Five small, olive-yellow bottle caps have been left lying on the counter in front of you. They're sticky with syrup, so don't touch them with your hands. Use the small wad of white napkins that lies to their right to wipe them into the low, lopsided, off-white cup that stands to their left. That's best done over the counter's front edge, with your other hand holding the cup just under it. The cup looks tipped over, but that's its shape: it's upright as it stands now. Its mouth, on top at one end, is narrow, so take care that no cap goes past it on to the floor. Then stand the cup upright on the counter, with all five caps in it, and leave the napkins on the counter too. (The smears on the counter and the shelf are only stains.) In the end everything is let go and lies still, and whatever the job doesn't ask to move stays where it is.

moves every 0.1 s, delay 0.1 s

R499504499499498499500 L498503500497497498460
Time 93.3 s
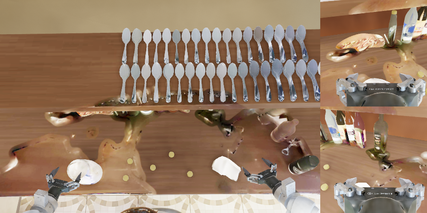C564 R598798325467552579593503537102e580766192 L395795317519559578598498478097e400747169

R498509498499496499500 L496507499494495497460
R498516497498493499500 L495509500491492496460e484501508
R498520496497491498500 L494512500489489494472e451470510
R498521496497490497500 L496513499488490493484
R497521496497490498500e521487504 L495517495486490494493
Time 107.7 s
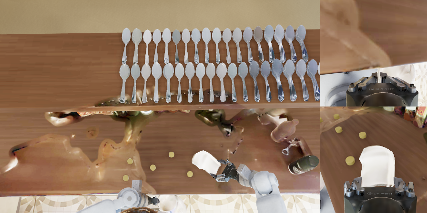C564 R560836326441568544560501580075e603758209 L492866289545589507589455499008e381778246

hold
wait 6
R498512493500505500490 L499500500499501500492
R495525486500509500490 L498500499
R483521475498506500490
R475509473 Le497496510
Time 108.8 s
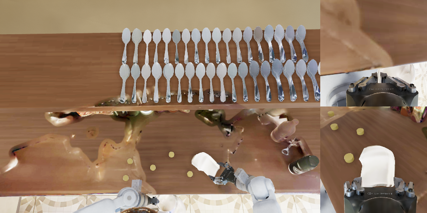C564 R558843322445568548566500575075e599759204 L492866288545589506589455498008e380777247

R471501475 Le497496512
R470501473
R480500482
R480500482
R477500479
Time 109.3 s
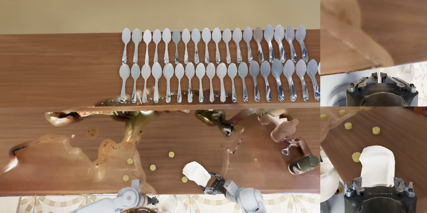C564 R547843312445568548566499575075e594756195 L492866288545589506589455498008e379776250

R480500481 Le498496511
R480500482 Le498496511
R478500479
R480500481
R480500481
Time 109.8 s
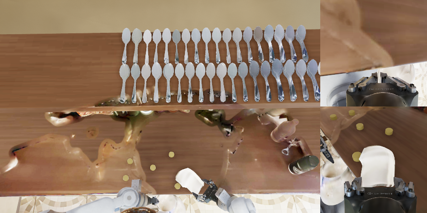C564 R536843302445569548566500575075e589753187 L492866288545589506589455498008e378775252

R477500479
R479500481
R484500486
R486500487 Le499497508
R484500485 Le499497508
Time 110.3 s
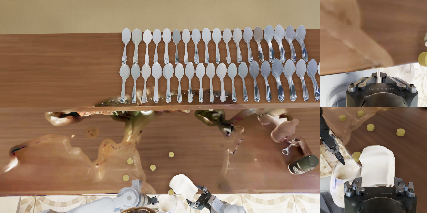C564 R528843295445569548566500575075e586750183 L492866288545589506589455498008e378775252

R486500487
R492488501
R497476514
R500480515
R500490522502496500490e507516516
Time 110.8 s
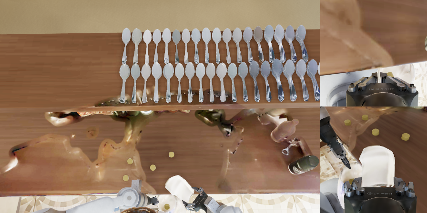C564 R525837297445568548566500575075e586751184 L492866288545589506589455498008e378774254

R500497530500493500490
R503498536501492500490
R502499535501492500490
R502502535500492499490 L501500500
R502501536500493500490
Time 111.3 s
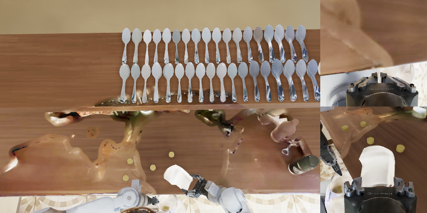C564 R524836312439568540555501584075e592762200 L492866288545589506589455498008e378774254

R502501537500493500490 L502500500
R503502537500492499490 L502500500e501500506
R503501537500492499490 L502500500e501500506
R503502536500493500490
R503502537500493500490 L501501500
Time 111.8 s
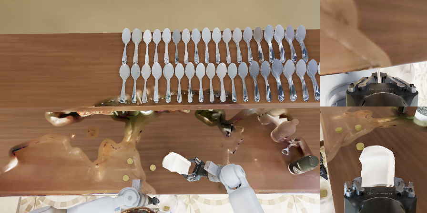C564 R523836331433568530542501591075e597771225 L493866288545589506589455498008e378774255

R503502536500492500490
R503502537500492499490 L501501500
R503502538500493499490 L501502500
R502501537500493500490 L501501500
R502501535500493500490 L501501501
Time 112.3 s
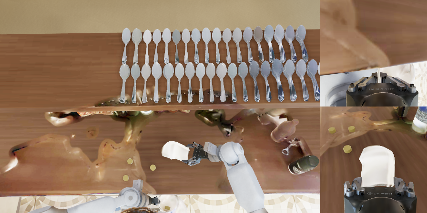C564 R522836348429568520528501596075e596775247 L494866288545589506589455498008e379775256

R503502532500494500490 L501501501
R502502527500495500490
R502502521500496500490 L500500500
R501501515
R501501512499498500490e503493518 L501500500
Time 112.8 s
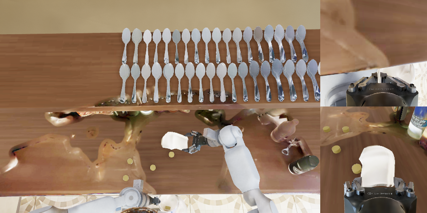C564 R522836359428568515521501598075e594775262 L494866288545589506589455498008e379775256

R501502510e505491518
R504502510500498499490
R504502507
R502501506500498500490
R501501505
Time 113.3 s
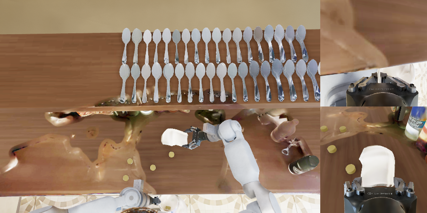C564 R522836363428568513518501598075e594773269 L494866288545589506589455498008e379775256

R501501505e505492510 L501501500
R501501505500499500490e506491510
R504502503
R503501502
R502501500
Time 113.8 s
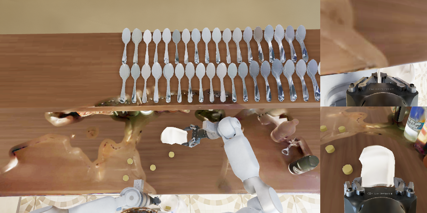C564 R522836365427568512517500599075e595771271 L494866288545589506589455498008e379775256

hold
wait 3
R501514492 L500500500
R501526485500499500490 L499499500
R499523471 L499500500
R497509464
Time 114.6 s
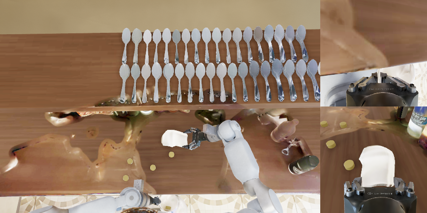C564 R522843360427568511516500599075e596772267 L494866288545589506589455498008e379775256

R497501473
R497501472
R496500467
R497501472
R497501471
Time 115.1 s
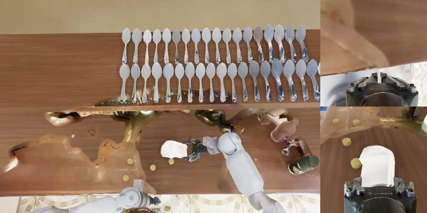C564 R521843345427568511516500599075e601770255 L494866288545589506589455498008e379775256

R497500466
R497501471
R497501471
R497500466
R497500471
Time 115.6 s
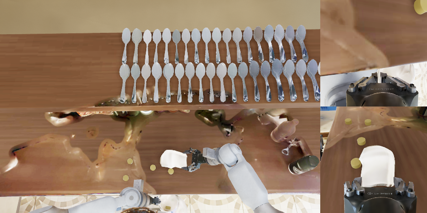C564 R520843331427568512516500599075e605767245 L494866288545589506589455498008e379775256

R496500471
R497500467
R497501471
R497500471
R497500466
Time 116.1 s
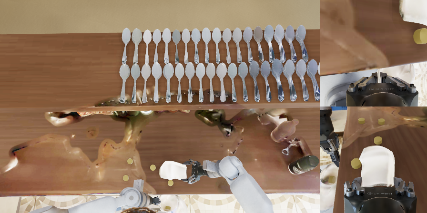C564 R520843318427568512516500599075e609761234 L494866288545589506589455498008e379775256

R496500470
R497500476
R498500478
R498500478
R497500481
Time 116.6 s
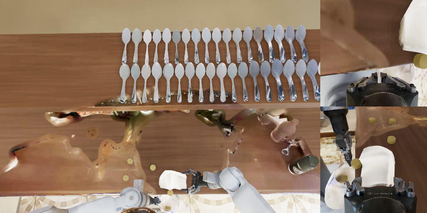C564 R519843305427568511516500599075e612756228 L494866288545589506589455498008e379775256

R498489498e500499497
R499477512e500502505
R493479529
R487489534
R487495528
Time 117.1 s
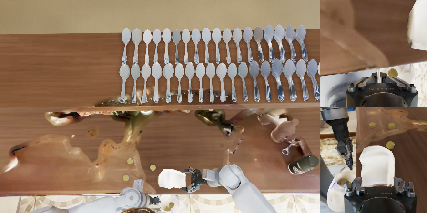C564 R515836313427568511515501599075e610759232 L494866288545589506589455498008e378774255

R487498528 L493499500500498501492
R485500531 L486499500500497501492
R485500531 L485499499500497501492
R486500531 L480498499500496502492
R485500533 L473498499500496502492
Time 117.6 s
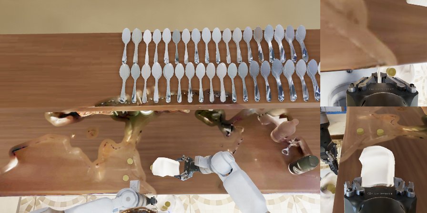C564 R508836328427568511515501599075e603769243 L486866288542590508590457503008e374771253

R485500531 L472498500500496502492
R486500528 L475498499500496502492
R488501525 L479497499500496501492e488490486
R489500523e483512520 L481498499499496501492e490491487
R491500518e485510516 L485498499500497501492
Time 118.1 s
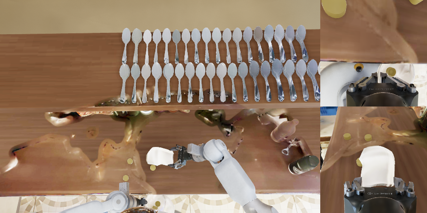C564 R502837339427568511515500599075e597774253 L475865287539591510591460509008e368766248

R493500513 L489499500
R495500511 L491500499500498501492
R496501509 L492499500
R496500508 L493499499
R497500507 L494500500
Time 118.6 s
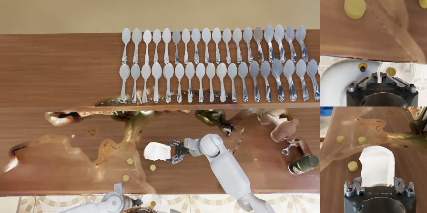C564 R499836345427568511515500599075e592777258 L469865287538592512591461511008e365763246

R496500506 L495500500500499500492
R497501505 L496500500
R497501505 L496499500499498501492
R497500505 L495499500
R498500504 L497500500
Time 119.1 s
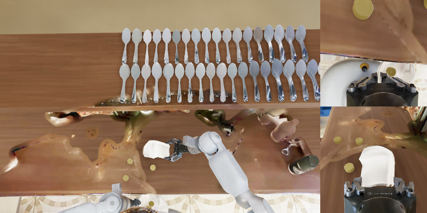C564 R498836347427568511516500599075e591778260 L467864287537592512592462513008e364761246

hold
hold
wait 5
R498513493 L501500500
R497525486 L501501501501500499492
R496521471
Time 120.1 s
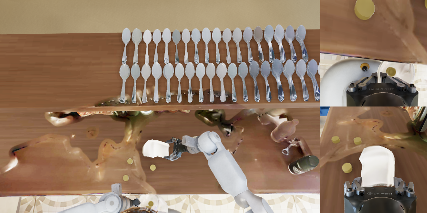C564 R497842344427568512516500599075e591778257 L468864287537592513591461513008e363761246

R497509463
R498500473
R498500473
R497500468
R498500472
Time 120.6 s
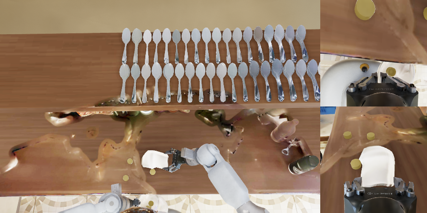C564 R496843331427568512516500599075e593777248 L467865287537592513591461513008e363761245

R498500471
R498500467
R497500472e502497476
R498500471e501496476
R497499467
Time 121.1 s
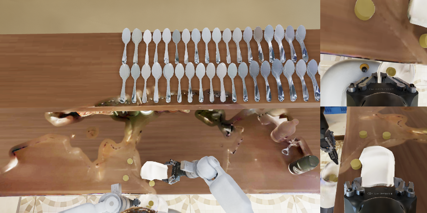C564 R495843318427568512516500599075e596775237 L467865287537592513591461513008e363761245

R497500471
R498500478
R499499480
R499499478
R499500481
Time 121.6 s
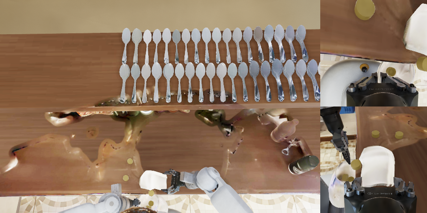C564 R494843306427568511516501599075e598772229 L467865287537592513591461513008e363761245

R500488499
R500476514
R500478519
R495489523e491512515
R490496529e484518523
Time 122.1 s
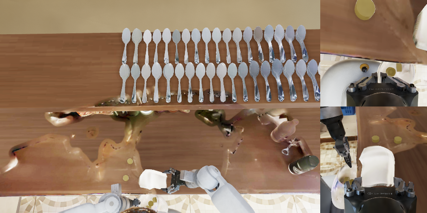C564 R493837309428568510515501599075e597773233 L467865287537592513591461513008e363761245

R488497536
R489499535500499500490 L494500500500499500492
R488500535 L488500499500497500492
R488500537 L485499499500496500492
R488500536 L482498500500496500492
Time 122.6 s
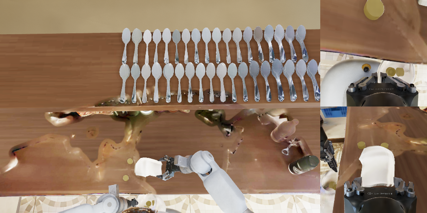C564 R486836328427568510514501599075e588781248 L462865286536592514591461517008e360756244

R488501536500499500490 L476498500500495500492
R488501536e477510532 L473499500500494500492
R488500536e475509530 L474498499500493500492
R487499536500499500490 L475498500500493500492
R488500536 L476498500500494499492
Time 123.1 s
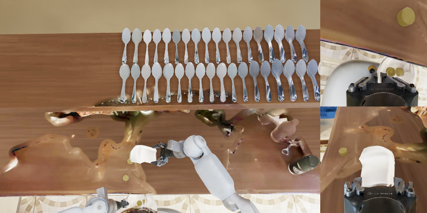C564 R479836346427568508512501599075e579784262 L448865285535592518588461527008e354747240

R493500522 L486499501500497499492e494489492
R495501514 L484499500500497500492e495490492
R496501513 L482499500500495500492
R495500514 L479500500500495501492
R496500512 L486499501500497500492
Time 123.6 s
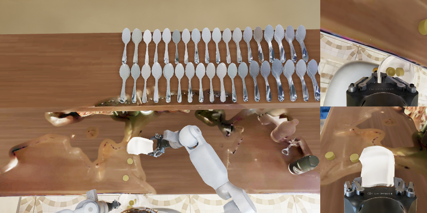C564 R476836353427568508512501599075e574784270 L440865284533592520586461533008e351741238

R497500508 L489499501500498500492
R498500504 L490500501501498500492
L492500501500498500492
L493500500
L494500502500498500492
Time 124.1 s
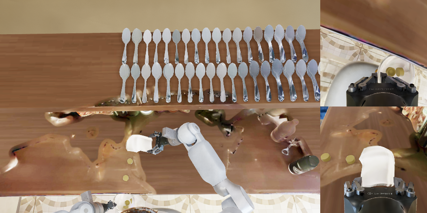C564 R475837355427568508512501599075e572784273 L435865284533592521585461535008e349737237

L494500501
L494500501
L494500501501498500492
L496500501
L498500500
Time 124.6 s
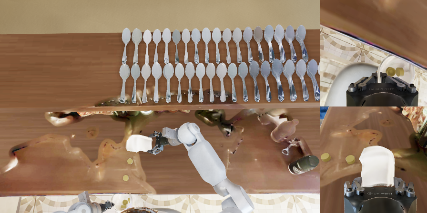C564 R475836355427568508512501599075e572784272 L433865284532592523584461538008e349735237

hold
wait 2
R498513493500499500490 L501499503
R496526486500498500490 L502498505499501500492
R497522485 L502499505
R496509478 L501499504
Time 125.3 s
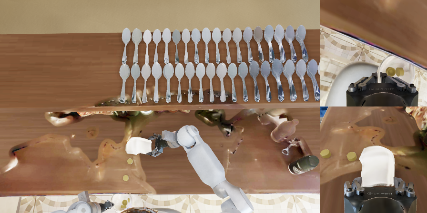C564 R474843351427568507510501599075e572785269 L433864285533592522584461537008e349735237

R494500471
R494501471
R494500471
R494500467
R494500471e499505474
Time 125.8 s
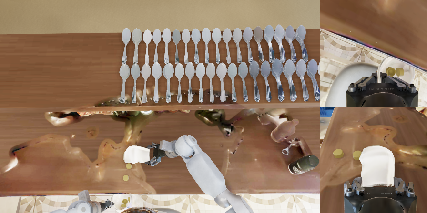C564 R471843337427568507511501599075e574787259 L433864285533592522584461537008e349735237

R494500470e497505473
R492500466
R493500470
R494500471
R494500467
